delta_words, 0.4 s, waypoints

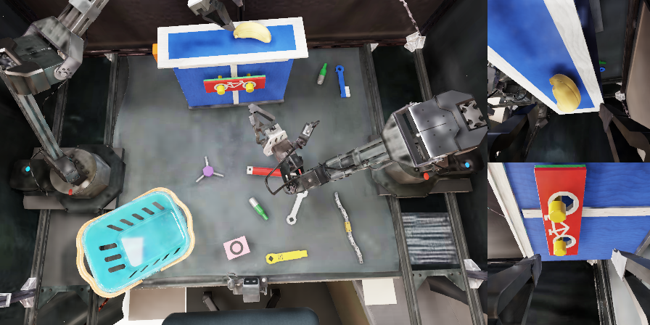R 21 662 306, -48 0 88, 3 100 1, 64. L -23 513 483, 61 77 -17, 25 2 97, 64. Camera 814, -1 97 25, 100 1 0

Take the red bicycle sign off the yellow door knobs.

R left 12 up 9 away 18 tipleft 1 L up 6 near 1 tipright 1
